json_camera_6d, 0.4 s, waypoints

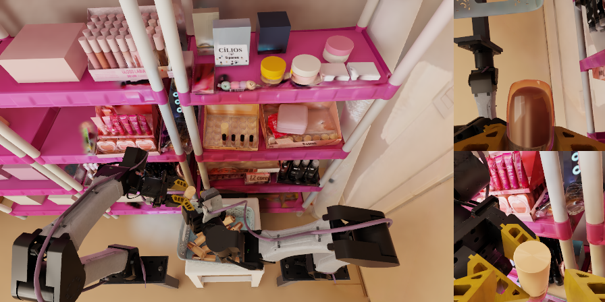R -92 137 683, -55 -64 54, 83 -31 47, 45. L -128 135 737, 90 26 36, 8 -89 46, 27. Camera 742, -2 -55 -84
{"right": {"position": [-0.092, 0.137, 0.683], "rotation": [0.135, -0.708, -0.694, 0.827, -0.305, 0.472], "gripper": 0.045}, "left": {"position": [-0.128, 0.135, 0.737], "rotation": [-0.435, 0.382, 0.815, 0.075, -0.887, 0.456], "gripper": 0.027}}

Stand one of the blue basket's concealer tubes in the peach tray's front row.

{"right": {"position": [-0.103, 0.116, 0.692], "rotation": [0.111, -0.710, -0.695, 0.827, -0.323, 0.461], "gripper": 0.046}, "left": {"position": [-0.128, 0.135, 0.737], "rotation": [-0.437, 0.382, 0.814, 0.075, -0.886, 0.457], "gripper": 0.013}}
